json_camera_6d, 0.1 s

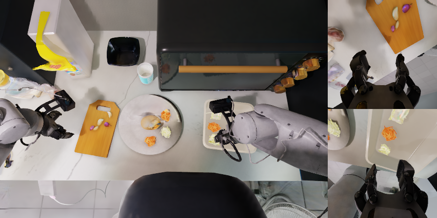R 215 104 766, -10 25 96, 97 -21 15, 59. L -370 67 782, 15 15 98, 70 68 -21, 77. Camera 877, 0 -29 -96
{"right": {"position": [0.215, 0.104, 0.766], "rotation": [-0.242, -0.945, 0.220, 0.965, -0.212, 0.153], "gripper": 0.059}, "left": {"position": [-0.370, 0.067, 0.782], "rotation": [0.697, -0.717, -0.001, 0.701, 0.682, -0.210], "gripper": 0.077}}

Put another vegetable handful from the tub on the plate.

{"right": {"position": [0.215, 0.103, 0.772], "rotation": [-0.170, -0.956, 0.239, 0.981, -0.141, 0.135], "gripper": 0.060}, "left": {"position": [-0.370, 0.067, 0.782], "rotation": [0.697, -0.717, -0.001, 0.700, 0.682, -0.211], "gripper": 0.077}}
